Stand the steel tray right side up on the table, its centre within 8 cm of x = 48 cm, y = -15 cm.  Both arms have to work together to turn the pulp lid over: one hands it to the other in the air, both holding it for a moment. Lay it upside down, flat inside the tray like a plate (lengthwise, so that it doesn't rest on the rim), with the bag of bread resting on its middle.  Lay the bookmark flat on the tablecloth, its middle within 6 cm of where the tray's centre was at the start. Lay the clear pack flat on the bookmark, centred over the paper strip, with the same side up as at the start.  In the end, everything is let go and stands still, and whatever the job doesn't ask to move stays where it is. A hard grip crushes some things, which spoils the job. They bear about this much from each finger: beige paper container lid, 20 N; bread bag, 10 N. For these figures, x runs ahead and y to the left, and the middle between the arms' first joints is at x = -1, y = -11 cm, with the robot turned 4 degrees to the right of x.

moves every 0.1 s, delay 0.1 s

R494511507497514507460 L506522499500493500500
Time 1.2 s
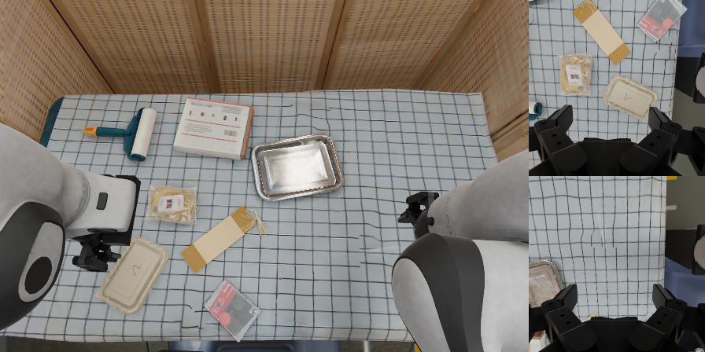C568 R562644270499600500494500400085e557560152 L436643276500600503498503400085e432561156

R487521514494528513460 L511544499500487500500
R483530520491540519460 L517566498499481500500
R483536525488545521460 L520579496498478499500
R483539528487547522460 L520583496498477499500
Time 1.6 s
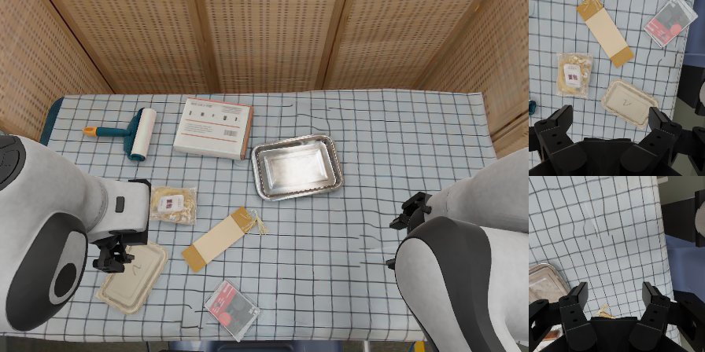C568 R557648273486599498470493405057e557558157 L439652277499600503509503400085e433559159

R483540531487548522469 L519583497498476499500
R482541532487549522478 L517581497498475499500
R481541532487549522488 L517580498498475500500
R481541530487549522500 L517581498498475500500
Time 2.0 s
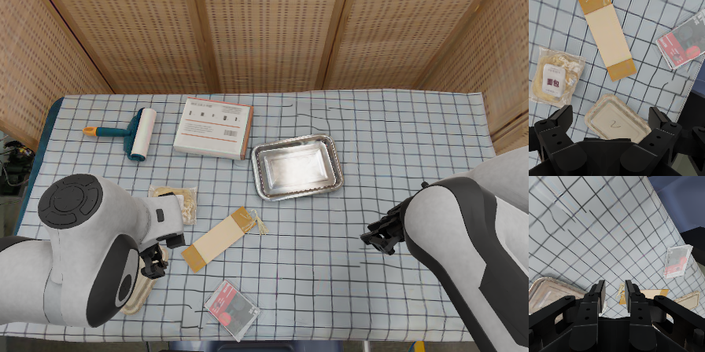C568 R551659280462592499434472431022e558554172 L445675276500600503531503405085e436555171

R481541528487549522500 L518581498498475499500
R482541525487548522500 L519582498497475499500
R481541524487548521500 L519583498497475498500
R480542524486548521500 L514562499497482498500
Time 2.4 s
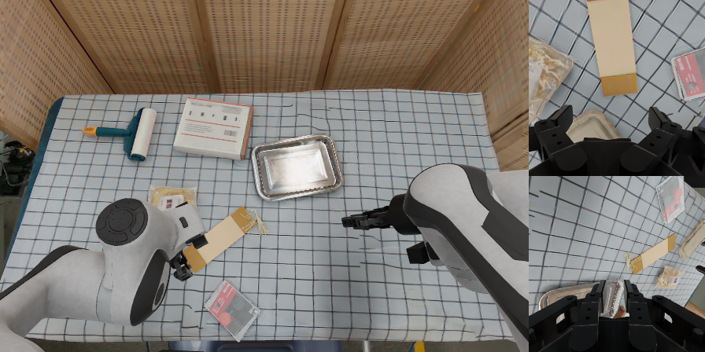C568 R545670289443581513419448473021e559552185 L450696275499600503552503415085e438553191

R480543525486548521500 L510541499497489498500
R480544525486547521500 L506522502498495499500
R481545525486547521500 L503509505500497499500
R482544523486547521500 L502503505
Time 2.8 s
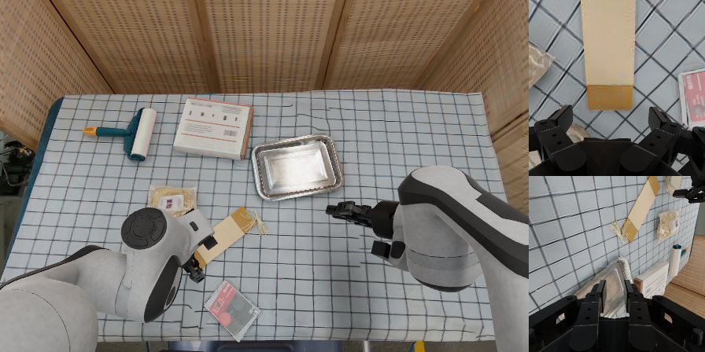C568 R539680297436569534433429519021e559553197 L453708274500600500561500421085e438554209

R483542523486546520500 L501502503
R484541524487545520500 L500503501
R484541527488545520500 L500503500
R489531521491531513500 L500503500
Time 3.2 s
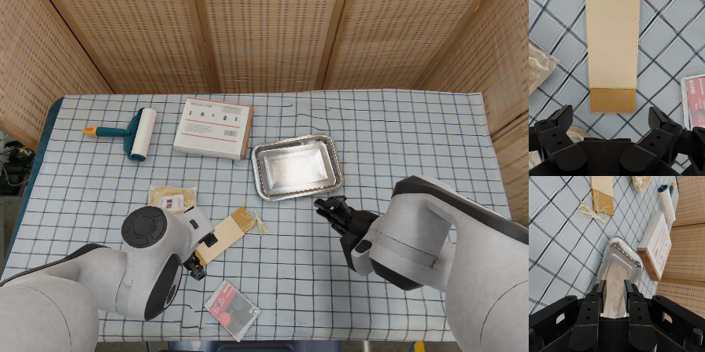C568 R533691303443560556470421554021e557555210 L453708275500600501562500422085e438554210

R494523513494517506500 L501502500
R499513508497507502500
R502505507499504500500
R501502505
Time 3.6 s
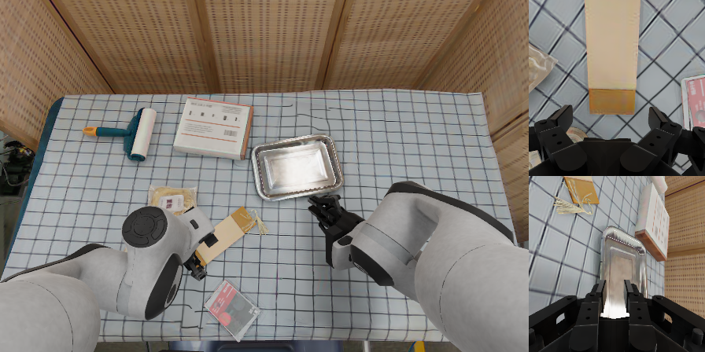C568 R531697307449559563488423563021e555558217 L453709275501600500562500422085e438555211

R501502503
R500503501
R499503500
R498503500
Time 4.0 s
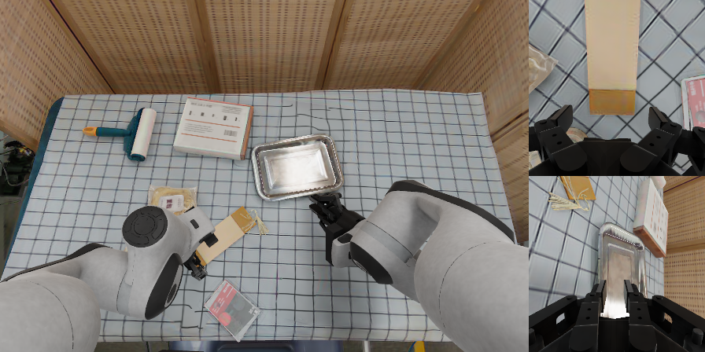C568 R531697308451559564489423563021e555558218 L454709275501600500562500422085e438555211

R498502500
hold
hold
hold
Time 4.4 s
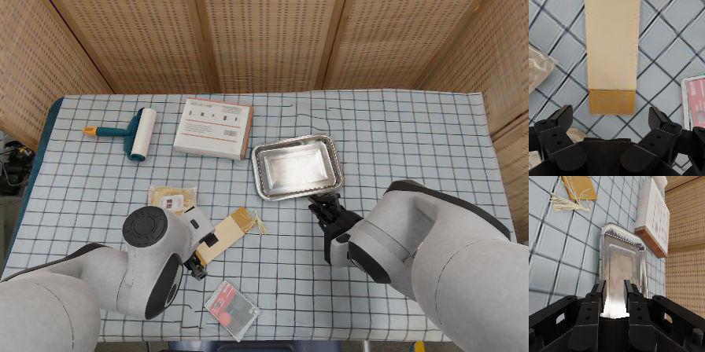C568 R531698308451560563489424564021e555559218 L454709275501600500562500422085e438555211

hold
hold
R500513504 L499511499
R500526508500499500500 L498522498500499501500
R499536512 L498528497
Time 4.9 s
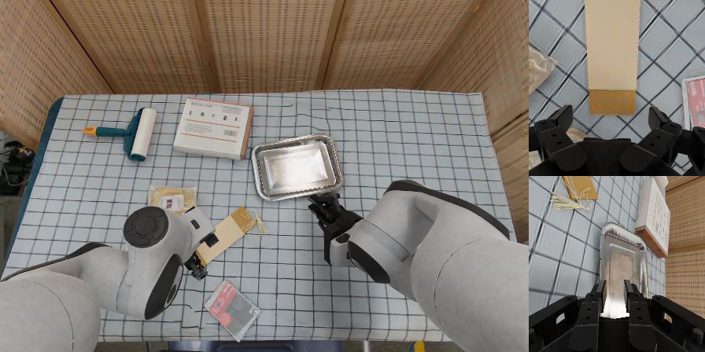C568 R531699308451560563488424563021e555559220 L454710275500600501562501422085e438555212

R498542516500498501500 L498532496
R498540519 L499528497498498498500
R499536520 L501521500
R500525520 L502516502
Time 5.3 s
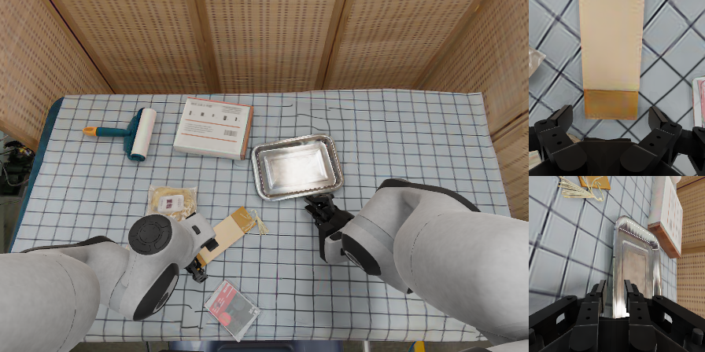C568 R530709311451562562486425564021e554564230 L453717274500600501563501422085e436558221

R500516520 L502512503
R500508518502500502500 L502509503
R500503517503500502500 L502506502
R500501514502500502500 L501504502
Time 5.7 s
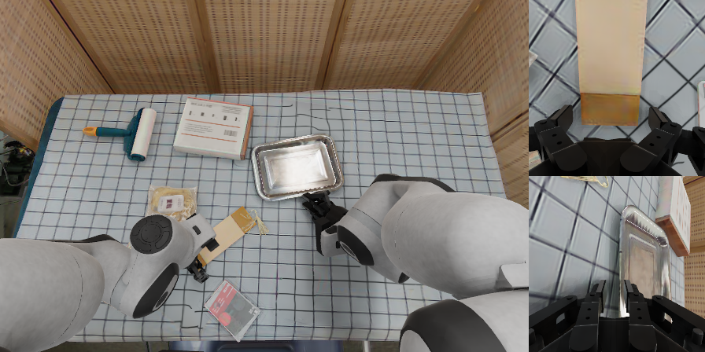C568 R529715315451562561486425565021e553569237 L453720274500600500563500423085e435559225

R500501512502500502500 L501503502
R500500510 L500503502
R500500509 L500503502
R500500508 L501503501
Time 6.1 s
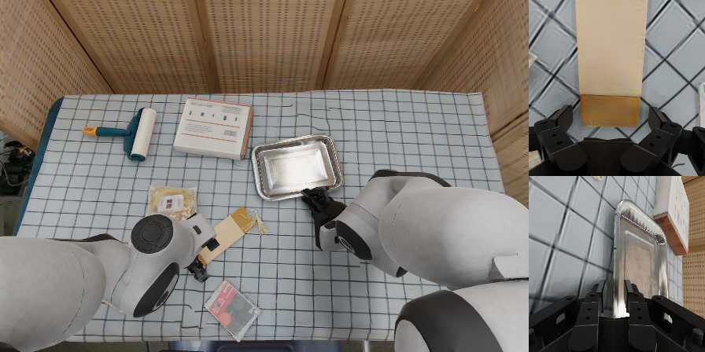C568 R529715318451561562486424564021e553571238 L453720274500600500563500423085e436560226

R499500508 L501502501
R500500506
R500500504
R500500502
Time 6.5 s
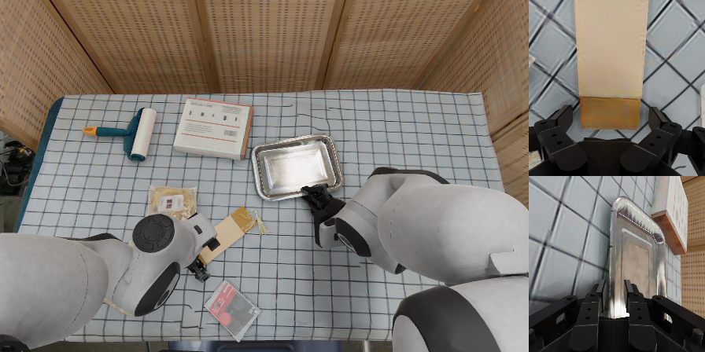C568 R529715320451561562486424563021e553571239 L453721274500600500563500423085e436560227

hold
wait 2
R500500501500500502479 L500499499500500500471
R500500501500500502479 L500499499500500500471
R500500501500500502483 L500499499500500500474
